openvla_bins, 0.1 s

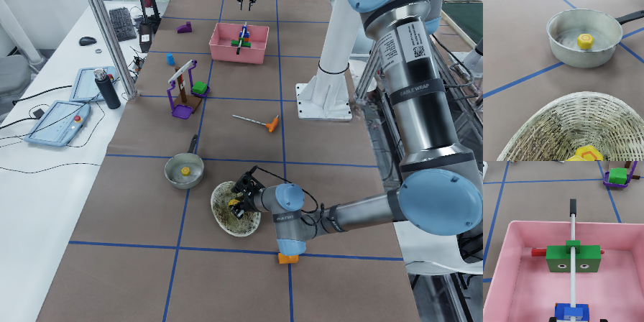R 24 -878 1640, -9 94 34, -99 -12 8, 44. L -21 154 1039, -52 19 84, 55 -67 49, 36. Camera 1015, 0 -59 -81

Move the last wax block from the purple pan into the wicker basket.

128 128 128 128 128 128 128 128 131 134 128 128 128 0
